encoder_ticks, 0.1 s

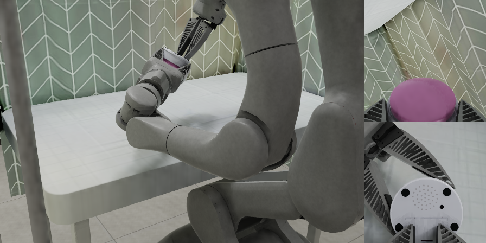R joints 51 -48 -123 -120 66 -33 29, 473 11 196, 13 49 -86, 98 6 19, 24. L joints 95 2 -10 -110 -174 31 50, 468 50 181, 68 -72 12, 61 65 46, 80. Camera -476 648 427, 78 -52 -36, -55 -83 1
2625,1506,654,684,2801,1668,2377,24,3133,2066,1937,799,71,2404,2615,80

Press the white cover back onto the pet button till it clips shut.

2635,1497,653,678,2800,1667,2384,26,3133,2066,1937,798,70,2408,2615,40
